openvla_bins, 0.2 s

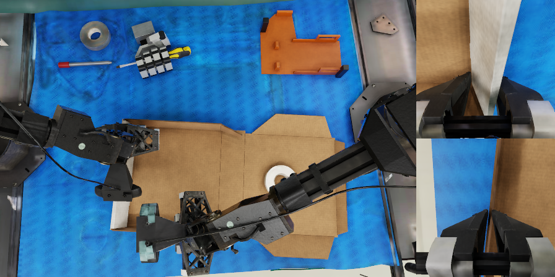R -56 200 682, -38 28 88, -6 -96 28, 3. L -185 -6 762, -7 -10 99, -100 -1 -8, 21. Camera 771, 0 -21 -98

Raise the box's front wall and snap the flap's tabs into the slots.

128 128 129 128 128 128 0 124 127 128 128 141 129 34
